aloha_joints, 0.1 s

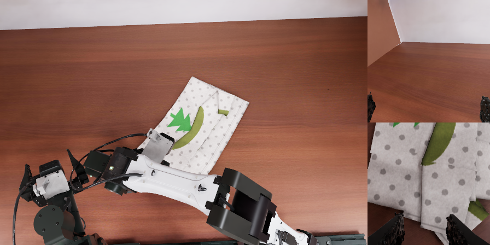R joints 67 128 105 -72 29 100, 237 98 79, 41 -26 -87, -53 -85 1, 34. L joints 23 3 3 -6 0 10, 221 347 182, 91 40 -9, 38 -91 -18, 88. Camera 22 24 895, 37 0 -93, -3 -100 -1
[0.408, 0.046, 0.059, -0.105, 0.008, 0.181, 1.00, 1.170, 2.237, 1.832, -1.261, 0.502, 1.741, 0.39]

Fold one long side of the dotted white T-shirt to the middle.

[0.408, 0.046, 0.059, -0.105, 0.008, 0.182, 1.00, 1.176, 2.262, 1.854, -1.267, 0.507, 1.760, 0.38]
